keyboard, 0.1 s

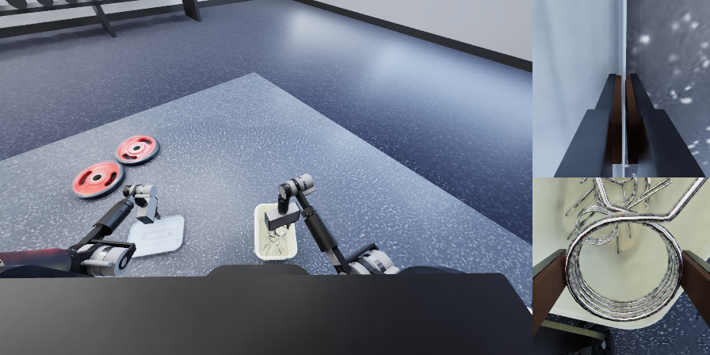R 96 829 295, 5 99 -12, 93 0 36, 60. L -593 1008 424, 0 100 0, -18 0 98, 2. Base. Camera 1028, 3 81 58, 100 -3 0

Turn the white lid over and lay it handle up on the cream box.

R> a3 f23 x41 L> x2
